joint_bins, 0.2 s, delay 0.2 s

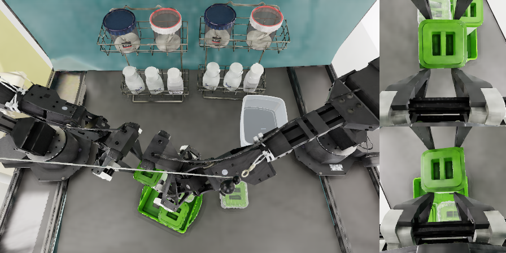R joints 22 21 -2 -31 46 65, -129 72 150, 17 57 -80, 91 -41 -10, 30. L joints -8 -22 50 -23 31 32, -90 148 141, -28 -51 -81, -91 42 5, 33. Camera -258 -1 701, 45 0 -89, -2 -100 -1

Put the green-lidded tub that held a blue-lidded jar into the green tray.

128 127 132 125 125 131 117 128 131 130 124 123 133 130
